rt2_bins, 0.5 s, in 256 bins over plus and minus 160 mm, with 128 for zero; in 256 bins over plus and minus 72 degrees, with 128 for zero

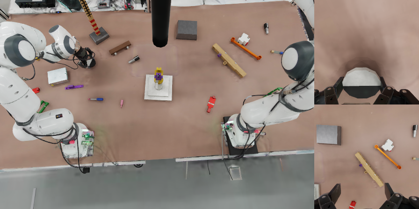R 573 -532 459, -1 0 -100, -4 -100 0, 83. L 517 460 15, -9 -26 -96, 94 -34 0, 68. Camera -177 11 1164, 29 -1 -96, -6 -100 0

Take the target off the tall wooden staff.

0 128 128 128 128 128 128 2 128 128 128 128 128 128 169
